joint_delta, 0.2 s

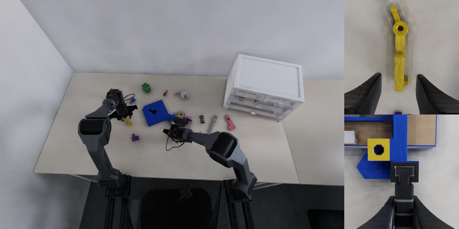R joints 50 118 -73 -20 47 91, 258 -2 28, 24 -9 -97, -36 -93 0, 16. L joints -2 113 -71 0 53 -24, 359 309 55, -1 0 -100, 46 -89 0, 37. Camera -93 13 992, 46 2 -89, 3 -100 -1

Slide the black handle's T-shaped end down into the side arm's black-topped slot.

R500500500500499500513 L500500500500500500499
